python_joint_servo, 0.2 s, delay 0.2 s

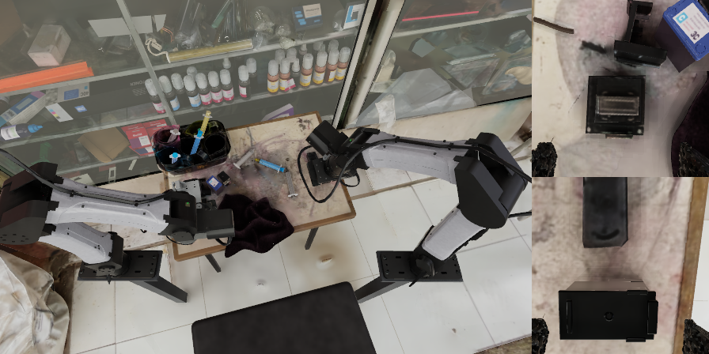R joints 48 96 60 -40 11 31, 252 -167 55, 30 6 -95, 25 -97 2, 79. L joints -82 86 48 -55 -35 -96, 129 195 64, 55 12 -82, 22 -98 0, 72. Camera -182 1 837, 48 1 -88, 0 -100 -1
right.servo_j([0.840, 1.672, 1.055, -0.693, 0.184, 0.548])
right.gripper.move(0.079)
left.servo_j([-1.423, 1.500, 0.839, -0.956, -0.607, -1.667])
left.gripper.move(0.072)

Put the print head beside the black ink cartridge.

right.servo_j([0.600, 1.329, 1.120, -0.961, -0.010, -0.026])
left.servo_j([-1.307, 1.556, 0.715, -0.657, -0.615, -1.497])
left.gripper.move(0.071)
